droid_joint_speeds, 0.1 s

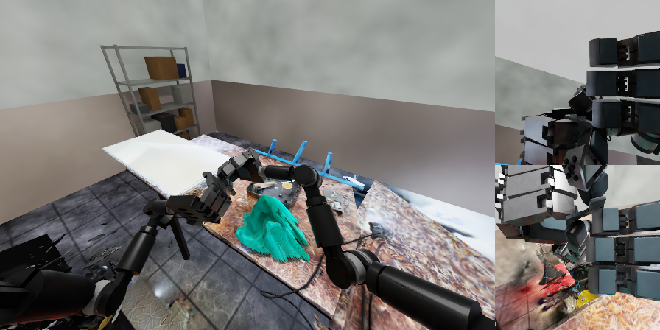R joints 143 -95 -83 -65 28 63 34, 515 104 214, -80 58 -14, -42 -38 82, 0, tips -113 -74 123, -87 -82 113, -60 -95 112, -37 -113 104. L joints -104 -75 -101 81 -120 -104 4, 483 78 218, 91 -35 23, -36 -39 85, 1, tips -111 75 123, -86 82 112, -60 96 111, -38 115 105. Torso joints 179. Base. Camera 34 1 601, 83 -1 -55, 0 -100 0

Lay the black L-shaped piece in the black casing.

[0.00, 0.00, 0.00, 0.00, 0.00, 0.00, 0.00, 1.00, 0.000, 0.000, 0.000, 0.000, 0.000, 0.000, 0.000, 0.000, 0.000, 0.000, 0.000, 0.000, 0.00, 0.00, 0.00, 0.00, 0.00, 0.00, -0.01, 1.00, 0.000, 0.000, 0.000, 0.000, 0.000, 0.000, 0.000, 0.000, 0.000, 0.000, 0.000, 0.000, 0.000, 0.000, 0.000, 0.00]
